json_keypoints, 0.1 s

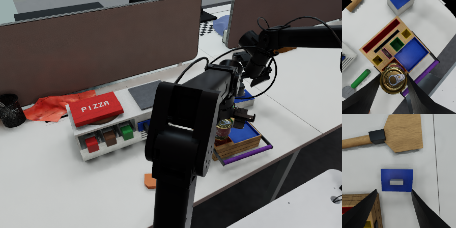R 468 -267 90, 31 -3 -95, -14 -99 -1, 73. L 308 -45 119, 25 -34 -90, -76 -65 3, 53. Camera -113 349 631, 68 -35 -65, -45 -89 0
{"right": {"points": [430.1, -262.8, 203.8, 474.5, -220.5, 90.7, 461.2, -312.6, 89.3]}, "left": {"points": [277.2, -3.1, 227.7, 279.7, -68.2, 120.4, 335.7, -20.8, 118.1]}}

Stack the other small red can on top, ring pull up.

{"right": {"points": [429.0, -263.4, 203.3, 472.1, -221.3, 89.4, 458.5, -314.2, 88.6]}, "left": {"points": [276.0, -5.2, 220.4, 297.4, -54.9, 112.1, 322.3, -33.8, 112.3]}}
